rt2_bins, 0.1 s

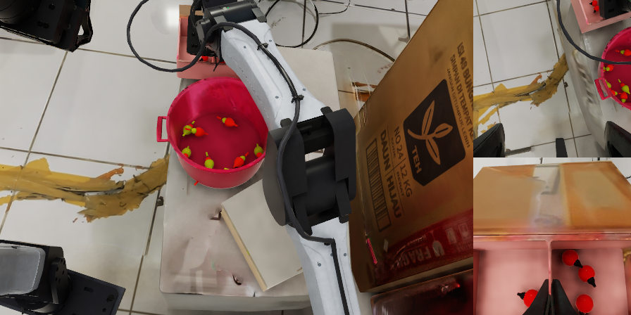R 517 137 407, 55 20 -81, 30 -95 -3, 2. L 275 266 647, 43 -1 -90, 0 -100 1, 70. Camera -6 -5 1049, 42 4 -91, 29 -95 10

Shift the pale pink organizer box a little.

0 128 128 129 128 128 128 255 128 128 128 128 128 128 73
